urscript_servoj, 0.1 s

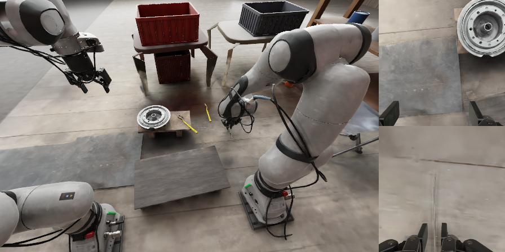R joints 12 13 -9 -153 6 164 -4, 412 -381 25, -1 -1 -100, 1 -100 1, 22. L joints -2 -26 -9 -125 -4 100 0, 407 293 425, 1 0 -100, -18 -98 0, 89. Camera -159 3 821, 62 -11 -78, -18 -98 0
servoj([0.2068, 0.2208, -0.1559, -2.6623, 0.1107, 2.8689, -0.0746]) # right
rq_move(193) # right
servoj([-0.0368, -0.4565, -0.1529, -2.1877, -0.0700, 1.7403, -0.0005]) # left
rq_move(0) # left

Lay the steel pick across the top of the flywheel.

servoj([0.1973, 0.2415, -0.1419, -2.6591, 0.1273, 2.8889, -0.0878]) # right
